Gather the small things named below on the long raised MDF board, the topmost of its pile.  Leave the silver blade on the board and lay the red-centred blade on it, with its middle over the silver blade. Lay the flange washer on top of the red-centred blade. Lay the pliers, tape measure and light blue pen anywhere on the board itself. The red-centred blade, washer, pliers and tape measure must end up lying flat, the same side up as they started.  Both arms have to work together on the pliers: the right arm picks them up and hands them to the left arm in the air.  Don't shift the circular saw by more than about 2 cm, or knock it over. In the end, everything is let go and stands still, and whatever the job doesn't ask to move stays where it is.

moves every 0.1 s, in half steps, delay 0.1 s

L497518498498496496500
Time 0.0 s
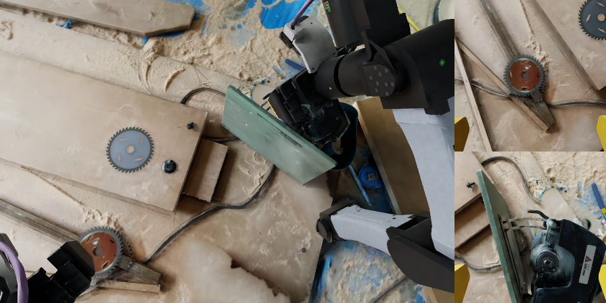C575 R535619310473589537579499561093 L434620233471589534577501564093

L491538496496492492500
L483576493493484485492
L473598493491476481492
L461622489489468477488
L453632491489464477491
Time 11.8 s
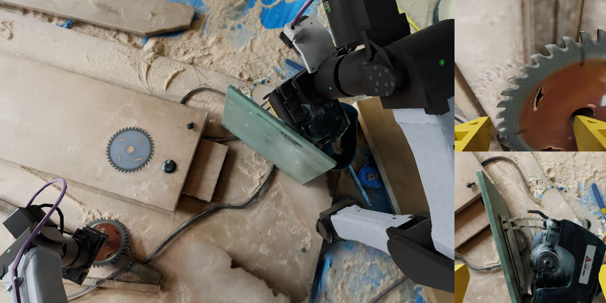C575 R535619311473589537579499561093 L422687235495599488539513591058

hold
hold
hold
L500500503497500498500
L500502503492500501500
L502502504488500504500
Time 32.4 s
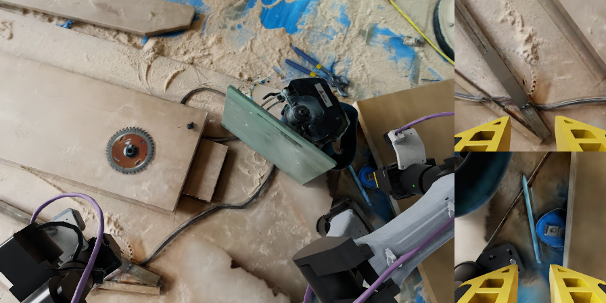C575 R591663278493595529595498530019 L440651239480595525581501558029

R535594458489472495500 L522452462517508510500
R520566465492478494500 L519460484514510508500
R510548473493482495500 L516464494515512506500
R502526484497486498500 L515464503515512506500
R495516489496490502500 L515464503515510506500
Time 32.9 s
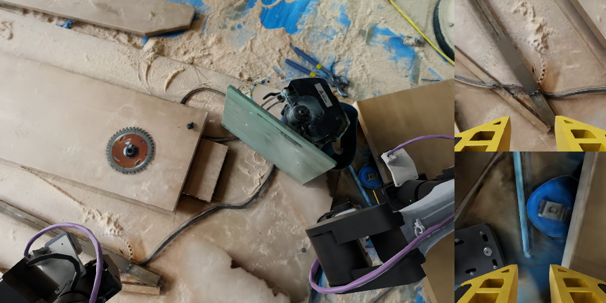C575 R598678272492597521592499540019 L441649231478594527581502559029

R490510490497494505500 L514462505515510506500
R487510491497494508500 L514462505515508506500
R484508491497496508500 L512466504513508506500
R484508491497496508500 L507474505509504504500
R483506493497498508500 L501482506505502503500
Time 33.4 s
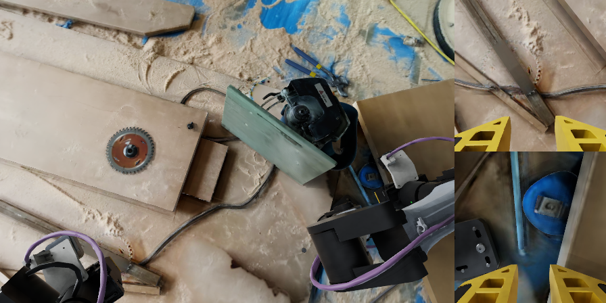C575 R599679271493598521591498542019 L443646231477592532583501556029

R486504495498500506500 L497488505
R489502495498500506500 L494488505
R489502495498500506500 L495490504
R491500496 L498494503
R491500499
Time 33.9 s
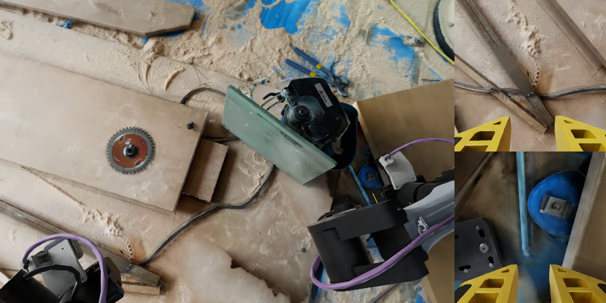C575 R598680271491598520590499543019 L443644232477591534583501556029

R494500498
hold
hold
hold
hold
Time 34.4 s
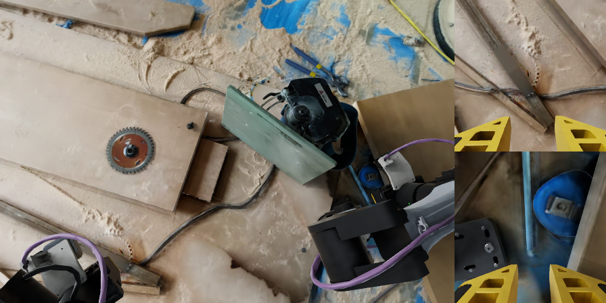C575 R597680270490597520590501543019 L443644232477591534583501556029

hold
R497512500501504496500
R493522500501506491500
R493532500503508485500
R507532505505510479500
R519534508504508481500
R526534511504506483500
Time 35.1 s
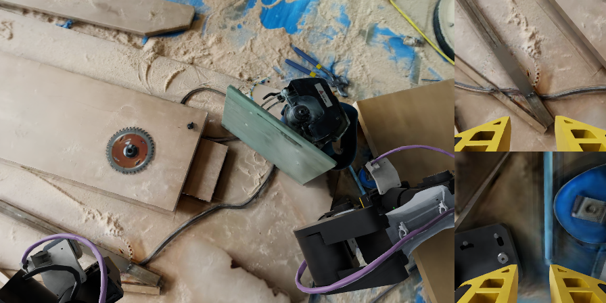C575 R592686269490598519591501541019 L443644232477591534583501556029

R530534514504504483500
R531536515504504483500
R531532515503504485500
R532530513505502486500
R532524513505502486500
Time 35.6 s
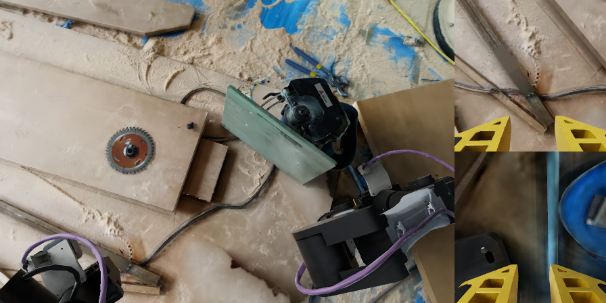C575 R592693269493598520592499540019 L443644232477591534583501556029

R530522514504502488500
R526514511504502488500
R522512511503502490500
R520512510503502490500
R520512510503502490500
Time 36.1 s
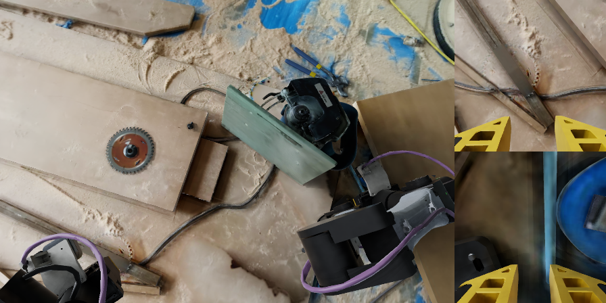C575 R593695269494598520592498540019 L443644232477591534583500556029

R520512510503502490500
R520512510503502490500
R520512510503502490500
R520512510503502490500
R520512510503502490482
R520512510503502490482
R514512508502502494495
R513510506
R519502508503502492500
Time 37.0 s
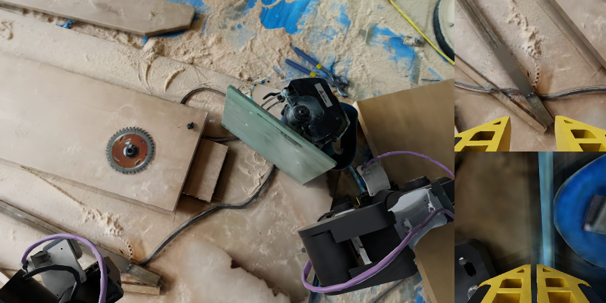C575 R593697269495598521592496540000 L443644232477591534583501556029

R519498508501502491500
R517498507501502491500
R517498507503500492500
R517498507503500492500
R515498506503500492500
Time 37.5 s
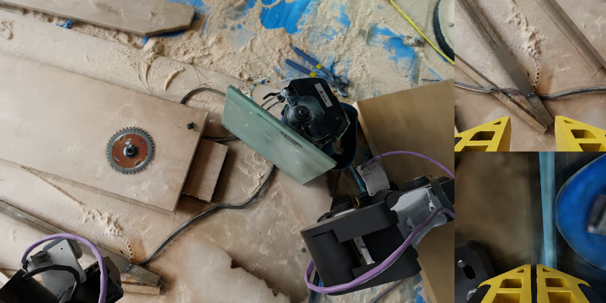C575 R593697269495598520592497539000 L443644232477591534583501556029

R517498507503500492500
R517498507503500492500
R515498506503500492500
R517496507503500492500
R517498507503500492500
R515498506503500492500
R517498507503500492500
R517498507503500492500
R517498507503500492500
R509492504502500494500
R502488501
R503482502502502494500
R506476502503502492500
R505476503503502492514
R507476505503502492507
R510480507503502492509
R514484508503502492500
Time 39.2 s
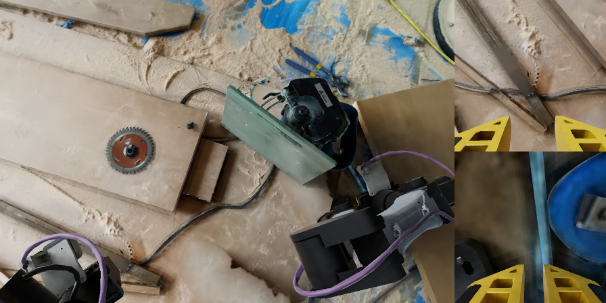C575 R594695270500598522592492538009 L443644232477591534583501556029

R514488508503502495510
R517488507503502495507
R516488509503502495500
R517488507503502492500
R519486508503502492500
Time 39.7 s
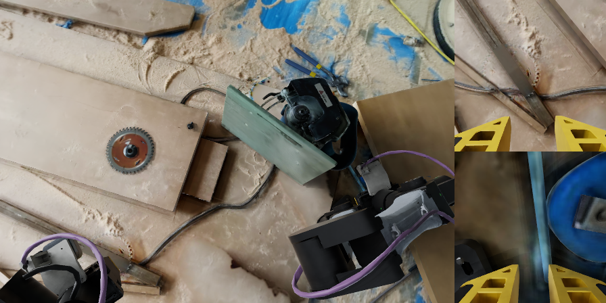C575 R594695270500598522592492538017 L443644232477591534583501556029

R519486508503500492500
R519486508503500492500
R519486508503500492500
R514488508502500494500
R509492504
R503496502
R503500500
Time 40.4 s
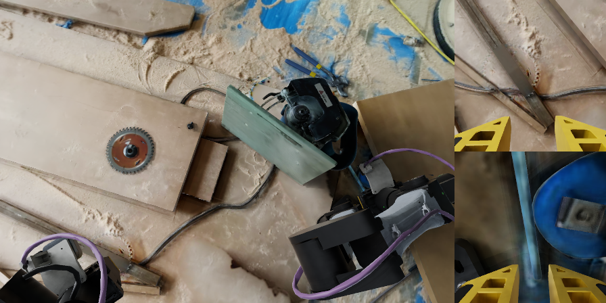C575 R596694271502597523592489538017 L443644232477591534583501556029

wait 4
R500502500
R500506500
R500508500
R500510500
R498514499
R494516498
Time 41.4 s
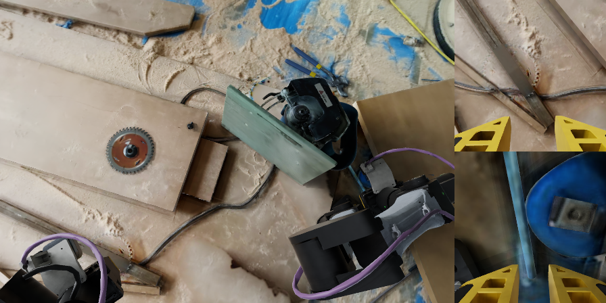C575 R597694271504597523592487538017 L443644232477591534583501556029

R494518498
R494520498502498501500
R492522497502496501500
R492524497
R491522499500494503500
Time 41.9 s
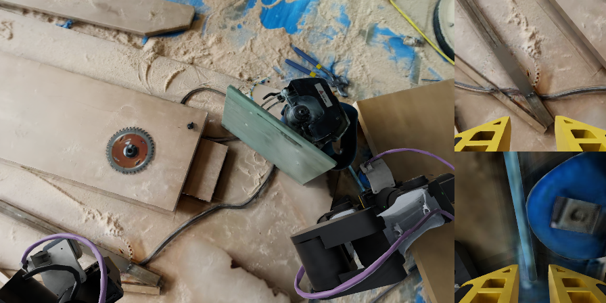C575 R597695271504597523592488538017 L443644232477591534583501556029

R491520499500494503500
R491518499
R491516499
R491514499
R493514500
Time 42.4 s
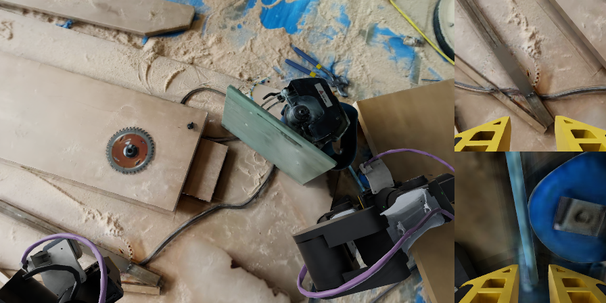C575 R597696271503597523591488539017 L443644232477591534583501556029

R493512500
R493508500
R494504498500500503483
R494502498500500503483
R493502500500502503494
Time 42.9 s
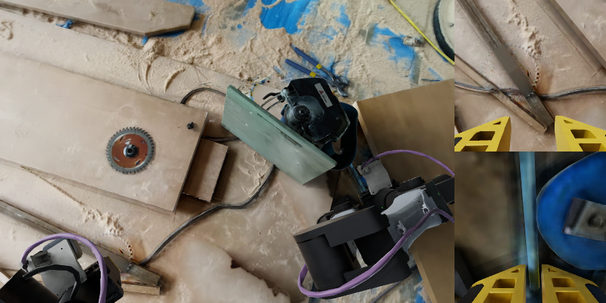C575 R597697271504597523590487541006 L443644232477591534583501556029

R491502499499502504495
R491502499499502504495
R491502499499500504495
R491502499
R491502499
R491502499
R491500499
R491502499
R492502497
R492502497
R493500500
R493500500
R494500498
R494500498
R494500498
R494502498
R494490498499502504495
R492480497501502506495
R492468497500504507495
R504458498
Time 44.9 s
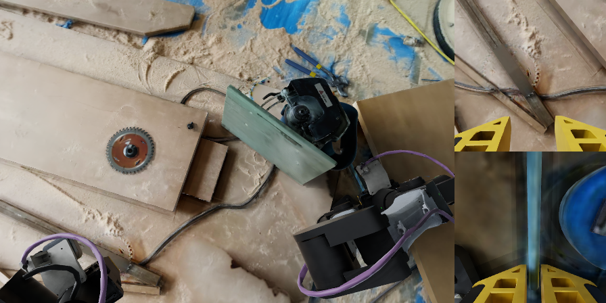C575 R595697271499597523591491541006 L443644232477591534583501556029

R525440503501512498507
R537430507501522496500
R542410510499542502514
R536398511495558507500
R525370523499562509496
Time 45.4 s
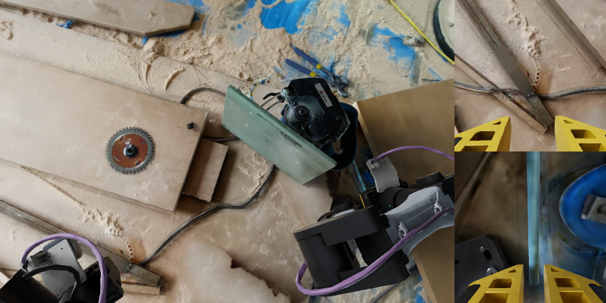C575 R594687271493597522595500530014 L443644232477591534583501556029

R511352533501558508489
R485342548510536500500
R463342559518516496500
R445348564525502489500
R436348565533494484500
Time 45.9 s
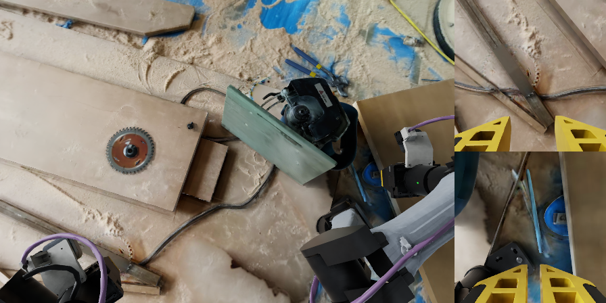C575 R591660279491596527599506511005 L443644232477591534583501556029

R424356561536490484500
R415362560539486486500
R398378553533486492500
R391390550528486495500
R384408542520492500500
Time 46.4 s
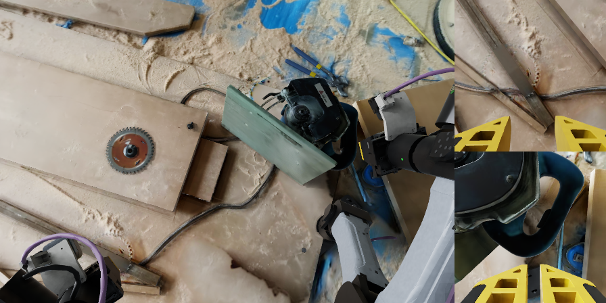C575 R568636289484591539593501536005 L443644232477591534583501556029

R384420545516502502500
R378440551510508500500
R371452553510512500500
R362470552511512498500
R359480549512510496500
